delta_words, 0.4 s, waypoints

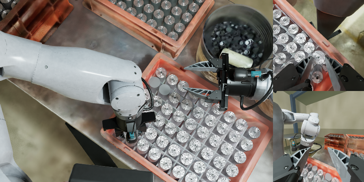R 125 697 245, -99 2 11, 11 0 99, 48. L -17 886 138, 5 95 -30, -98 0 -18, 32. Camera 999, 0 96 29, 100 0 0

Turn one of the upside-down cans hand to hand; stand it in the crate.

R right 0 close 1 L down 9 away 1 tipaway 0 close 12
